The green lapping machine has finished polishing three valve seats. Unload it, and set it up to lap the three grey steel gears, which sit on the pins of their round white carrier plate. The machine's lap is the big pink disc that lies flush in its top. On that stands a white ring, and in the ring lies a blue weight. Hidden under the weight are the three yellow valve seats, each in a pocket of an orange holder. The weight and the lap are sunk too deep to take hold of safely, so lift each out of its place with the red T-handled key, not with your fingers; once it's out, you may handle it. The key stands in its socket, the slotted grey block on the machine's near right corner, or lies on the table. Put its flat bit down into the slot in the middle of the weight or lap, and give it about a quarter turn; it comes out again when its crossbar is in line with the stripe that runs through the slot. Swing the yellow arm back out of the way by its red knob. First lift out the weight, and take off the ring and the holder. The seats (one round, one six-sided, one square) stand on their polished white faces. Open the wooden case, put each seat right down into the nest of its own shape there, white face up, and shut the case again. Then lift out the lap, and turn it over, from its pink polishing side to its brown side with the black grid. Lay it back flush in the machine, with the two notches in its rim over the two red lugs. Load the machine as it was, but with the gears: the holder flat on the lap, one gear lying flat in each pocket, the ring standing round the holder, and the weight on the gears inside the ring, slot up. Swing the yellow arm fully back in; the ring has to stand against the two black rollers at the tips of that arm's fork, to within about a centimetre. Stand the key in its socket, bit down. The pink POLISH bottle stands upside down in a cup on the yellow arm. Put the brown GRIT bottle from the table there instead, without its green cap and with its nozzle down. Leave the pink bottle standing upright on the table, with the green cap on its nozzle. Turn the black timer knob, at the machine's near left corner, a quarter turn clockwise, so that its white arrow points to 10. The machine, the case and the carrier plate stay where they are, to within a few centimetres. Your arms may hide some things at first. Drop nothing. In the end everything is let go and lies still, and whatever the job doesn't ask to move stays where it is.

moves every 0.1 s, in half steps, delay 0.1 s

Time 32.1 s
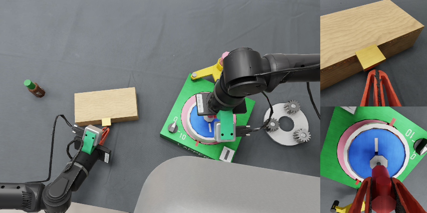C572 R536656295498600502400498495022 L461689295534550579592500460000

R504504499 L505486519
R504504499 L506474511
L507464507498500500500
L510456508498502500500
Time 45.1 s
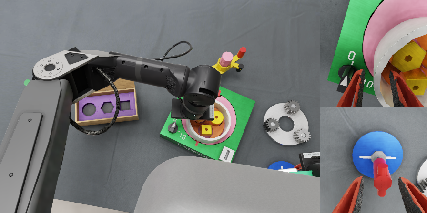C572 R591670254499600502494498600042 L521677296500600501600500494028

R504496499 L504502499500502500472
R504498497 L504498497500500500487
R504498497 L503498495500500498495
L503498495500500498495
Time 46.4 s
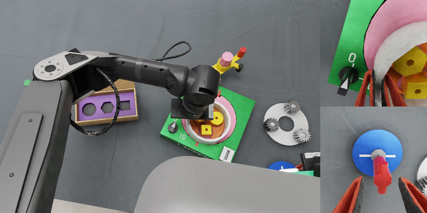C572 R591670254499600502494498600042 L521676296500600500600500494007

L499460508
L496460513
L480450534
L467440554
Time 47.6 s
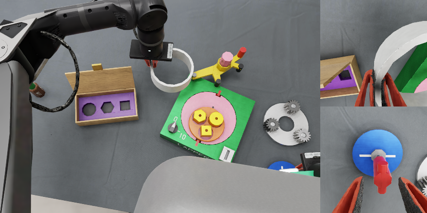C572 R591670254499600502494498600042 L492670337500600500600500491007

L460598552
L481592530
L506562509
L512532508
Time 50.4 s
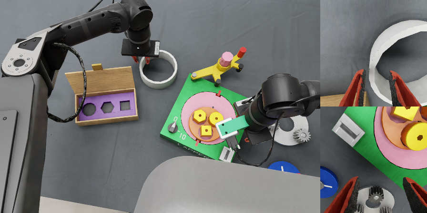C572 R552665290501600500465500594052 L487684345501600499600499493026

R408524553500476502500
R452528525500486502500
R484528503
R499520496
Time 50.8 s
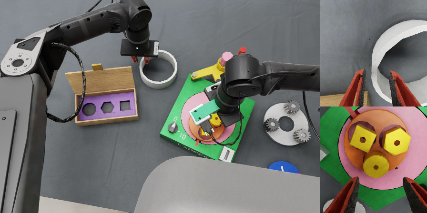C572 R542669297501600501456499590052 L486684345501600499600499493026

R500514498
R500506502
R498504500
R498504500
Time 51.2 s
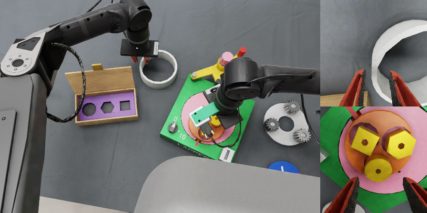C572 R542670296500600501456499590052 L486684345501600499600499493026

R498504502
R498504502
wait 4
R504518497500504500500
R505534493500510500500
R504548489498508498500
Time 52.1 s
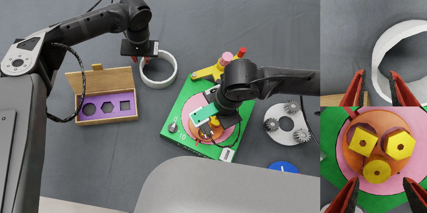C572 R542674296500600502458498591052 L486684345501600499600499493026

R501550492498506498500
R497538494
R497526496
R498512498498500500476
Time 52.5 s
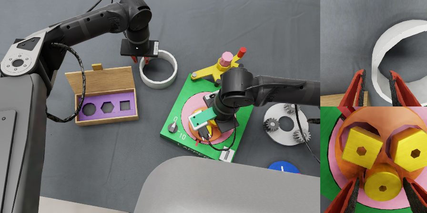C572 R543680296501600501461499592052 L486684345501600499600499493026

R496504499498498500476
R494500499500498500486
R496498499500500500488
R495500497500500500488
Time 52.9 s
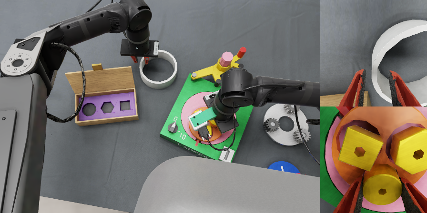C572 R543681296501600501460500592041 L486684345501600499600499493026

R495500497500498500488
R495500497
R495500497
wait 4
R502492500 L501478496499502496500
R504484501 L501458492499502494500
R507474505 L511422482499502480500
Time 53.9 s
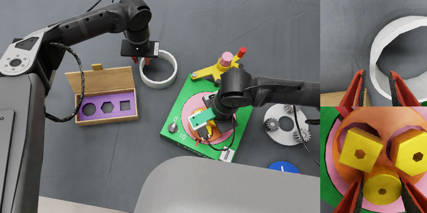C572 R542681296501600500460500592041 L487681343503600498600497492026

R509468507 L521398470496502464500
R512446510500504510490 L532392452495502448500
R514428512499508518490 L536396437493502438500
R509422519498518549490 L544416415489504427530
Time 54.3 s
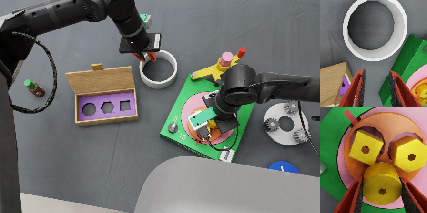C572 R541673294493600497460500592041 L496660333537593493592463491026

R500426522495528578490 L550434404488506419530
R508436525491534587490 L556456401485506411517
R517444528487538590490 L563468406482504410500
R506450525485536590490 L560488423478504410500
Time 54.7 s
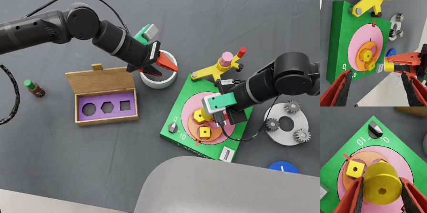C572 R533656297429570497482486597041 L511646311588544480543410490055

R502460522483536590490 L557500433478506410500
R495468519481536589490 L536506463481500436500
R490474514479534589490 L524496476485502458500
R493482507481526568490 L513490492494502479500
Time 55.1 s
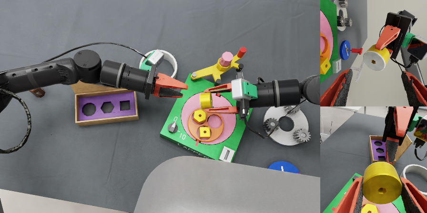C572 R529647299403523507504490599041 L517646303597503476503400500055

R491478506481522556490 L508498501497500494500
R497490507487514529490 L506500501
R502504502491504508490 L504500501
L504500501
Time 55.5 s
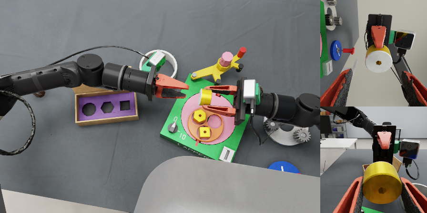C572 R529645300401500515515499599041 L517645304597501476501400500055

R503496504 L504500501
R502496502
R502496502
R502496502
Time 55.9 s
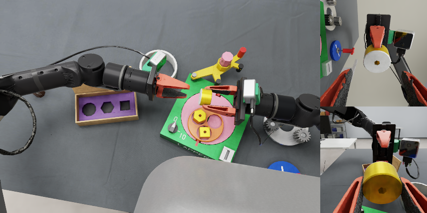C572 R529645300401500516516500599041 L518645304597501476501400501055

R500496502
R500496502
hold
hold
hold
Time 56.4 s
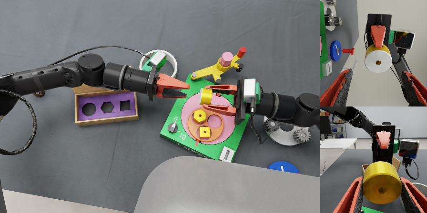C572 R529645300401500516516500599041 L518645304597501476501400500055

hold
L519494493
L540488485
L550492481
L549498479
L534502488
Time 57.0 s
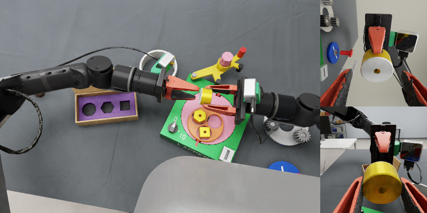C572 R529645300401500516516500599041 L525644302597500477500400500055

L521500492
L510500496500500500472
L504502497500500500472
L502502500500500500484
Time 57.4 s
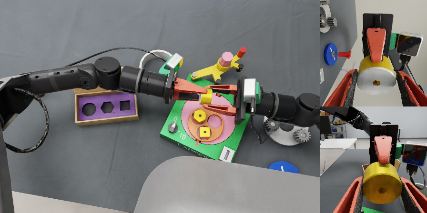C572 R529645300401500516516500599041 L528644301597500476500400500041

L502500500500500500488
L502498498500500500488
L502498498498500500488
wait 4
R500502500500502500515
R502502500500502500515
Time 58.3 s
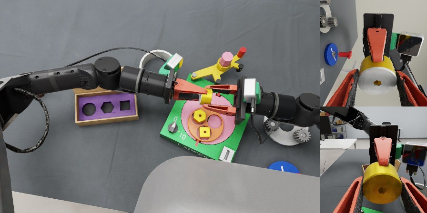C572 R529645301401500516516500599043 L528644301597500476500400500041

R502502500500500498510
hold
R520504501
R541508501
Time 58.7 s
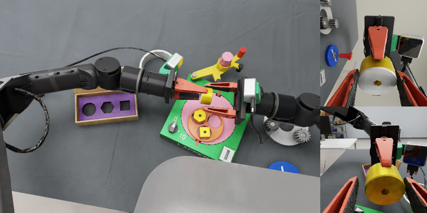C572 R530645300401499515515500599053 L528645301597501477501400500041

R549506504508492497500 L481498509
R550504510515486491500 L463496521
R524502508535466482500 L453498524522506500490
R502500502554448474500 L448500529546508498490
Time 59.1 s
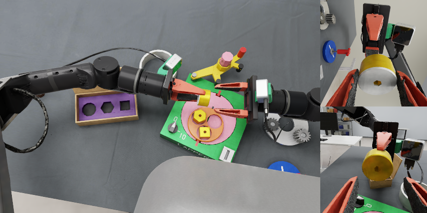C572 R538647299400507497496482598053 L523644301596501471498400491041

R485504505562438471494 L442500526570518496490
R476504502562434473494 L435508521582524494490
R472510501562434473500 L428514521586526493490
R467512496562434471500 L424518519584528494490
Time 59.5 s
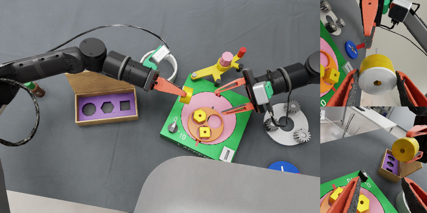C572 R538651298411532466454453576048 L513646303590514459487418445041

R464514492562434471500 L420520518584532494490
R464514492562432471500 L418522518582534494490
R466518492562432471500 L415524515580538494490
R466520490562432471500 L415526513578540495490
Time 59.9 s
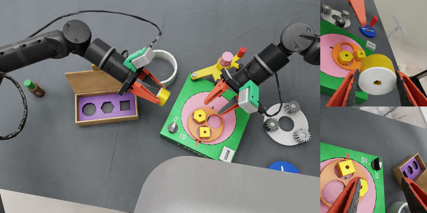C572 R534656297442567454420445522048 L498651303578537449462464415041

R468522489560432471500 L413528513576542495490
R470526493560432473500 L411528511576546495490
R471530495562432473500 L412530509575550497490
R472536493560432471500 L412532509573552498490
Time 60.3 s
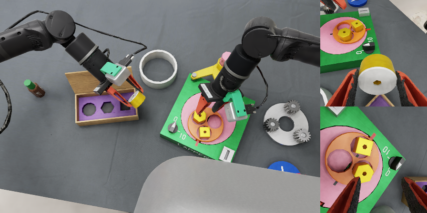C572 R531663297478593471414467461048 L481658305562562452432513428041

R477536494554436474500 L412534509569554500490
R481536495549442477500 L412536507568556504490
R495532497528466487500 L414536509566558509490
R504526497510486496500 L414536509565560509490
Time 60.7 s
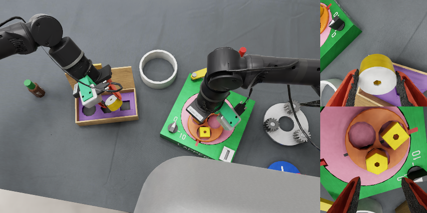C572 R529668298499600499433499426048 L465667305542584465410536477041

R509516505 L418538508561562514490
R509510505 L422542505558562518490
R507506505 L436542503555566523490
R504504501 L443544500551566528490
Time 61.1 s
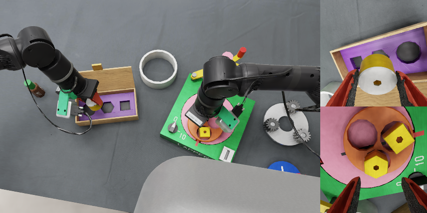C572 R529670298500600500435500424048 L451674308519598491409521537041

R504502501 L462540505538550522490
R505502503 L475536506525532516490
R505502503 L484530511514516510490
R504502501 L490526510505504503490
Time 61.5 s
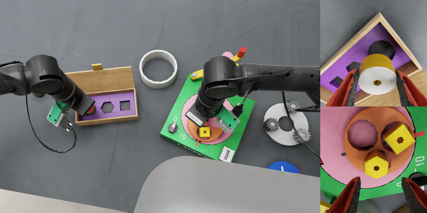C572 R529670298500600501435500424048 L446682308507600507421501562041

L494514511
L496508511
L499502508
L499502506
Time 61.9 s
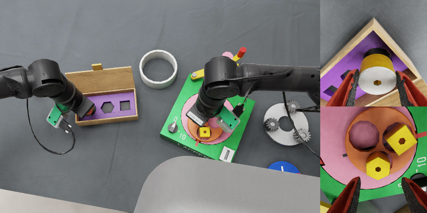C572 R530670299500600501434500425048 L445684308506600507421500562041

L497500507
L497500507
L497500505
hold
hold
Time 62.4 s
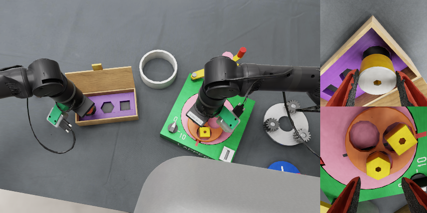C572 R530670299500600501434501425048 L445684309506600508421500562041

hold
R504518499500504500500 L500512500
R508536499500506500500 L502522500
R505548495498506500500 L502520500
R499550494 L506516497
R495538497 L504510501
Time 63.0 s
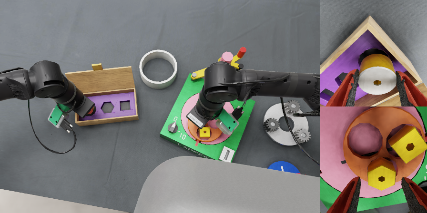C572 R531677299500600502432502427048 L444688309506600508421500561041

R495526497 L504506501
R496512499498500500473 L504502501
R496504501498500500473
R494500501500500500485
